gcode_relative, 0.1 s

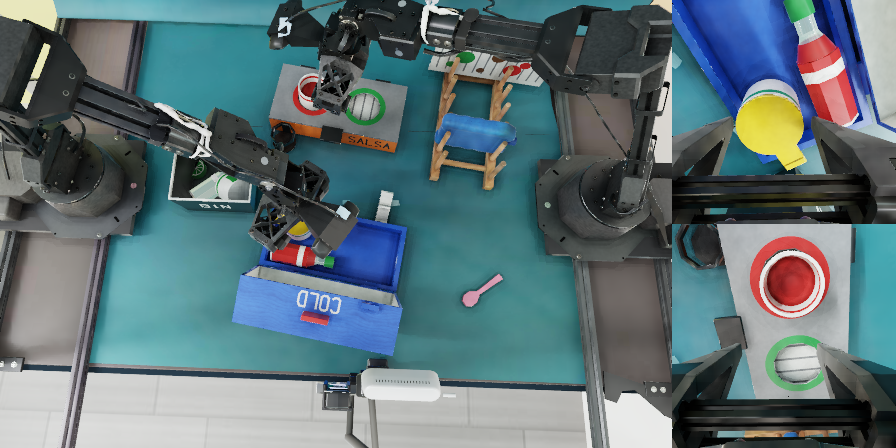R 167 16 111, 4 13 -99, 96 -28 0, 64. L -61 74 58, -6 -10 -99, -83 56 0, 64. Camera -277 6 836, 27 0 -96, 4 -100 1

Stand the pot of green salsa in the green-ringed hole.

T1 G91 G1 X-19.1 Y-20.0 Z-0.2 A0.7 B0.0 C3.7 S64.8
T2 G91 G1 X0.1 Y0.4 Z-1.5 A0.2 B0.1 C0.0 S64.5
